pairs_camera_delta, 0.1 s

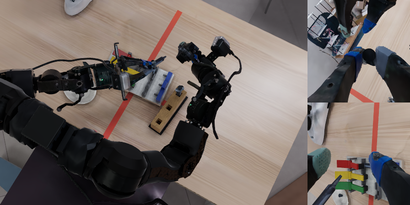R 98 -151 1249, -30 -54 78, 64 49 59, 46. L -12 -100 1203, 97 -20 16, 12 92 38, 13. Camera 1370, 0 -26 -96

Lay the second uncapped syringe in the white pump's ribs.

R: position x=-44 y=+3 z=-31 rotation rx=-1.8 ry=-9.7 rz=+1.7 grip=+1 | L: position x=-27 y=-23 z=+15 rotation rx=+12.3 ry=+9.6 rz=-6.2 grip=-13
